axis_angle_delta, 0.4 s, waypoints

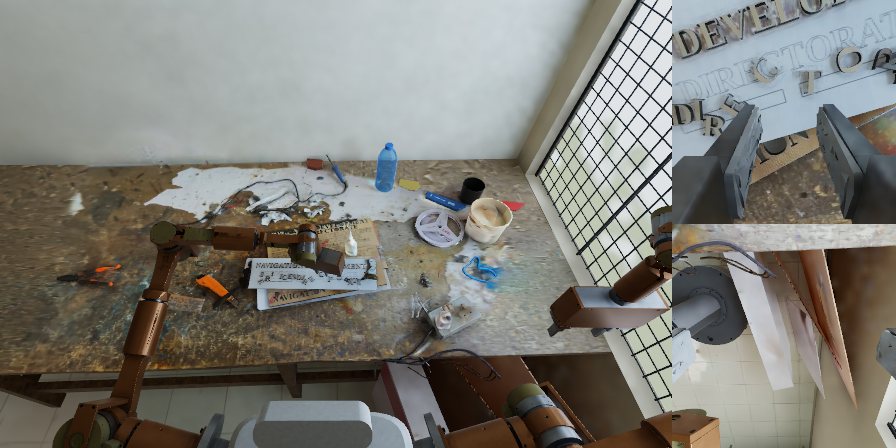R 196 -532 333, -1 2 -100, -1 -100 -2, 84. L 491 23 92, 17 -8 -98, -32 -95 2, 23. Camera -85 -40 1053, 63 1 -78, 0 -100 -2

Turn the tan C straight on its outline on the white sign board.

right position: 0.0 0.0 0.0
left position: 3.1 1.0 -4.4; rotation: 0.17 0.34 -0.92 26.7; gripper: 2.3
